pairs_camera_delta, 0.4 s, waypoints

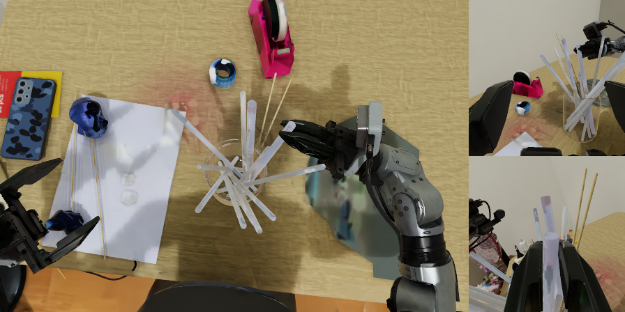R 73 -35 481, -93 -34 -13, 21 -80 57, 11. L -196 46 422, 83 -56 4, 56 83 -7, 80. Camera 701, 4 -20 -98

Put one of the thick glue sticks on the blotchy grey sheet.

R: position x=+17 y=-76 z=-105 rotation rx=-2.2 ry=+5.8 rz=+2.0 grip=-11 | L: position x=+0 y=+0 z=+0 grip=+2
